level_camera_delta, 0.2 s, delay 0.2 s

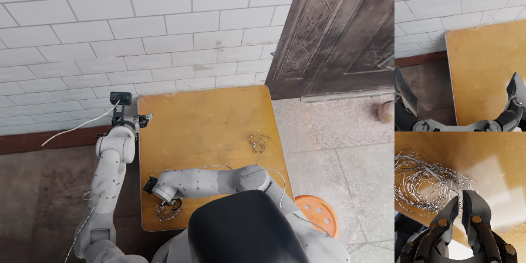R -120 1279 239, 0 100 -1, 51 1 86, 3. L -247 942 492, 3 58 81, 100 0 -3, 126. Camera 1300, -2 91 40, 100 2 0

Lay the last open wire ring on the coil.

R501501500501500500512 L500500500500500500501
